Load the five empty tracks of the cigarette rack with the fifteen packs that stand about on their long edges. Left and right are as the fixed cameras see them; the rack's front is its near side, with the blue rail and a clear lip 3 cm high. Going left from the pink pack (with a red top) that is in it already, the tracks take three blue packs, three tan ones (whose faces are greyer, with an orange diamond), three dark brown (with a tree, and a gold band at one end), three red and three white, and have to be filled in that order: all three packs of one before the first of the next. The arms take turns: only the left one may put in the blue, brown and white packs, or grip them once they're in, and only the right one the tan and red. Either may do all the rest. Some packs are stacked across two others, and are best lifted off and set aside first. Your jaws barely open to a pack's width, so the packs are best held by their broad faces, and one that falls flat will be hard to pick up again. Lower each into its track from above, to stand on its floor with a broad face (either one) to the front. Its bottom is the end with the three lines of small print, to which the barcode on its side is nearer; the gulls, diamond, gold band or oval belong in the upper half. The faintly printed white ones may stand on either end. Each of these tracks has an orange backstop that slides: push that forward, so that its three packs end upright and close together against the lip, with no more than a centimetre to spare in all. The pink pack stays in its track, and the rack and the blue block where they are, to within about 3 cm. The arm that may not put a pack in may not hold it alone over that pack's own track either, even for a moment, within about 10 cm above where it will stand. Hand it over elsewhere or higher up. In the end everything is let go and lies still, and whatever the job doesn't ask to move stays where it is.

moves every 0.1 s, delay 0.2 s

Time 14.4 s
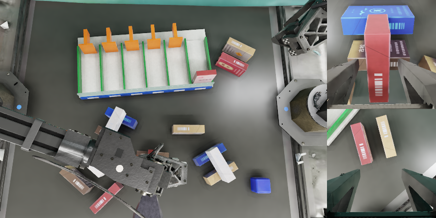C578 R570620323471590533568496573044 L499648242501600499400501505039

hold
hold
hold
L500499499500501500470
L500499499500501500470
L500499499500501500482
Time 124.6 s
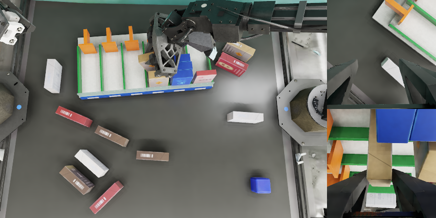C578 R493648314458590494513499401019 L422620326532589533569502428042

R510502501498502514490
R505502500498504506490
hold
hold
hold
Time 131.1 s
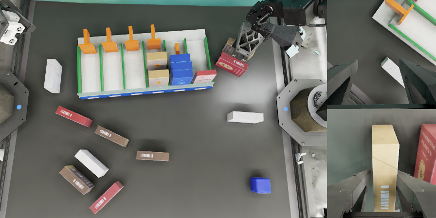C578 R565665331498600494455494411019 L422620326532589533569502428042

R499487500
R499469500
R497455502
R492450489501490501490
R489453475500480501490
R484464459500468500490
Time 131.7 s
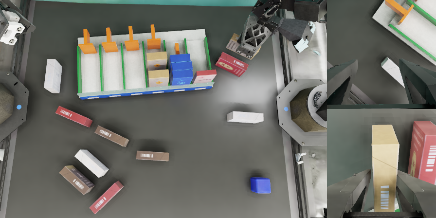C578 R566655330499600493456494410019 L422620326532589533569502428042

R481473449500461500490
R480482446500457501490
R483489445500457501490
R485494445500457500490
R485497445500456499490
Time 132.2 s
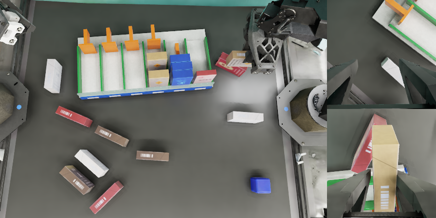C578 R560642312501600493507493400019 L422620326532589533569502428042

R486499446500456499490
R486501447500457499490
R486503447500457499490
R485504446500456498490
R482505445500456499490
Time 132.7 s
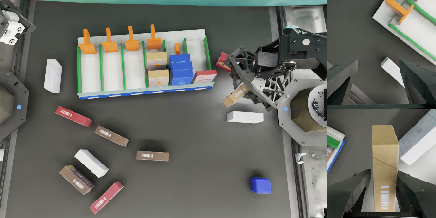C578 R555641289506600495568492427019 L422620326532589533569502428042

R480506443500457500490
R479508441499457501490
R479510439499457501490
R479513438499458502490
R479516437499459503490
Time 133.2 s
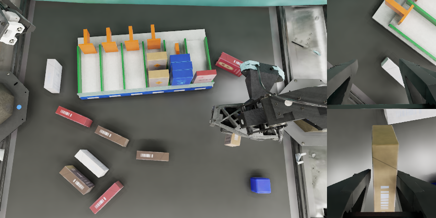C578 R550645268510599499597490479019 L422620326532589533569502428042

R481519446499467503490
R484521456499475503490
R488527475499486502490
R492532487499494502490
R494526494
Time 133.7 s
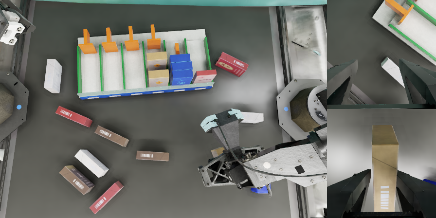C578 R543655244509600503593491536019 L422620326532589533569502428042

R497520497
R499511498
R499505498
R499501499
hold
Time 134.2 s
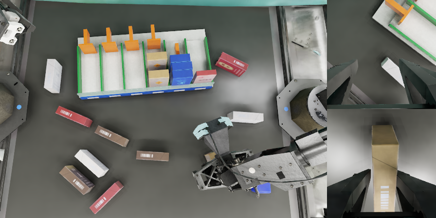C578 R541663243507600502592493539019 L422620326532589533569502428042

hold
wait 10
R500500499500500500522
R500500499500499500522
R500500499500499500515
hold
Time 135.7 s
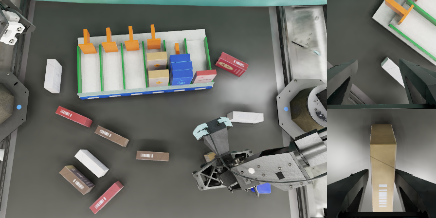C578 R541664242507600502592493539031 L422620326532589533569502428042

hold
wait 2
R500494501
R499488500
R500478500
R499469500
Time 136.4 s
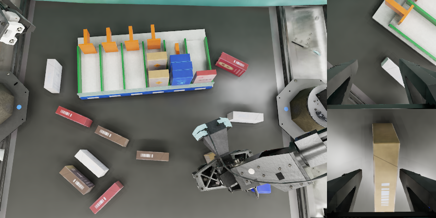C578 R541663242507600502591492540040 L422620326532589533569502428042

R498469502496501497500
R498474506492501493500
R496480512484502487500
R494482516477503483500
R493486517470504482500
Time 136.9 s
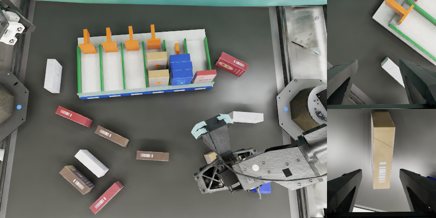C578 R541654242514599496590488543040 L422620326532589533569502428042

R494490516465504483500
R495493513463505487500
R495495511464507490500
R496500507470507494500
R497503503475507496500
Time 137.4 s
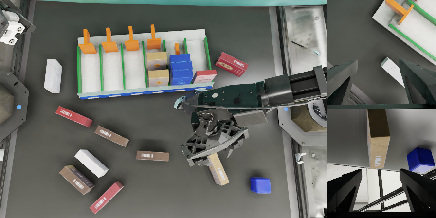C578 R539650248536581453587489547040 L422620326532589533569502428042

R501507500485505497500
R503509498493503497500
R504506497497502498500
R504503498
R503500499
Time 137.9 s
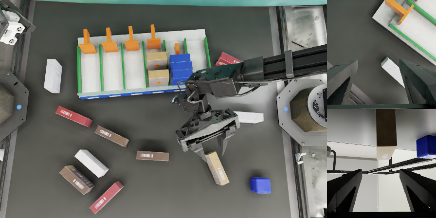C578 R537652249535565432590498544040 L422620326532589533569502428042

R503499499
R503499499
R502499499
hold
hold
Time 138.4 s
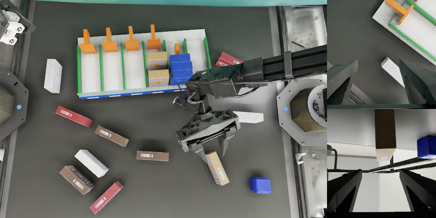C578 R538653248535564431590497543040 L422620326532589533569502428042

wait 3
R502507500
R504514498
R504523496
R504530493
R504526493
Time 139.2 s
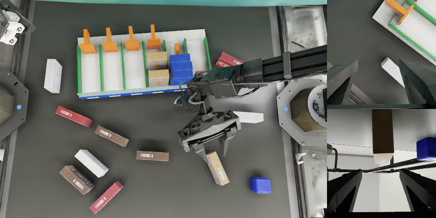C578 R539655248534563431590498543040 L422620326532589533569502428042

R503520493
R503512495
R502506496
R502503497
R502503497
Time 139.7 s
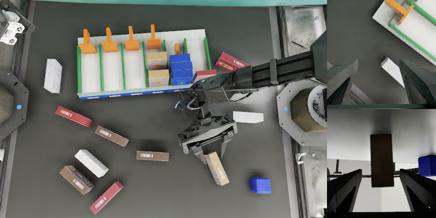C578 R540663247534563430591498542040 L422620326532589533569502428042

R502503497
R502502497
R501501497
hold
hold
hold
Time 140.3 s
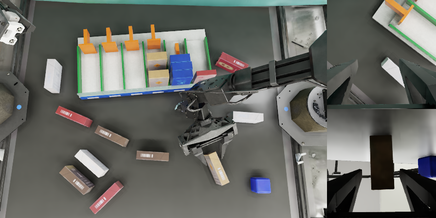C578 R540663246534563431591497542040 L422620326532589533569502428042

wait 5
R501500500500500500471
R501500500500500500471
R500500500500500500482
R500500501500500500491
R500500501500500500492
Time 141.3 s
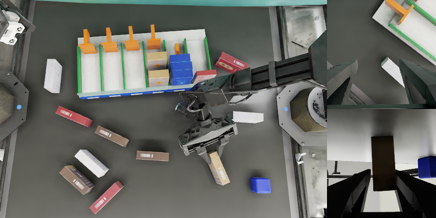C578 R540664246535563431591497542019 L422620326532589533569502428042

R500500500500500500492
R500494500
R500487501
R500472500
R499459500
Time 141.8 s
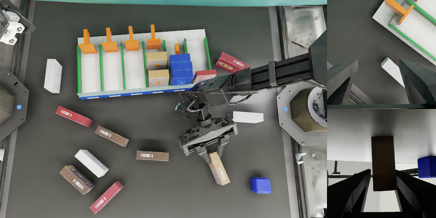C578 R540663246535563431590497543019 L422620326532589533569502428042

R492452509501498509490
R486451517502496517490
R475448533505494528490
R468446545507492535490
R464447555510490539490
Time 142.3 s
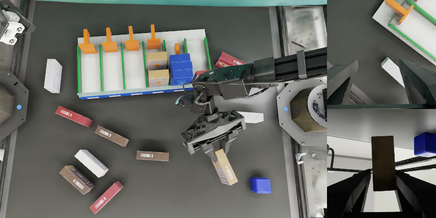C578 R539648249532567433588505547019 L422620326532589533569502428042

R462449559513488539490
R461454561517486537490
R460456563519485536490
R459461566522483533490
R458464570524482531490
